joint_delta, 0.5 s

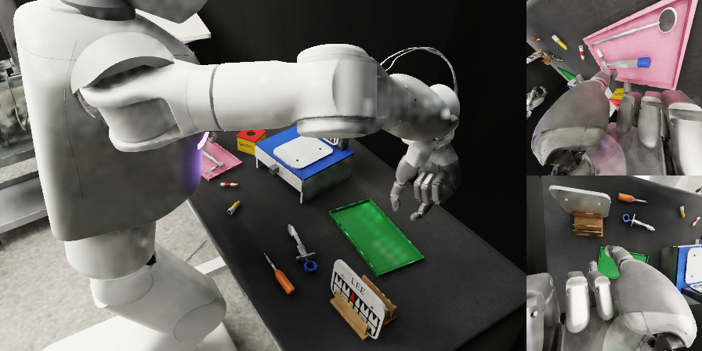R joints 114 -43 -46 66 -46 52 -36, 453 -396 203, -64 -11 -76, -63 63 45, 31, tips -50 -74 197, -48 -114 197, -30 -74 98, -9 -79 96, 11 -86 85. L joints 84 -75 -46 113 -76 -33 -24, 288 253 53, 2 -44 -90, 85 48 -21, 24, tips -49 78 195, -49 113 197, -25 80 101, -5 81 94, 14 86 83. Camera -126 -782 819, 40 66 -63, 86 -52 0

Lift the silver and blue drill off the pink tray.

R500500500500500500500501t500500500i500500500 L531544430477278479503499
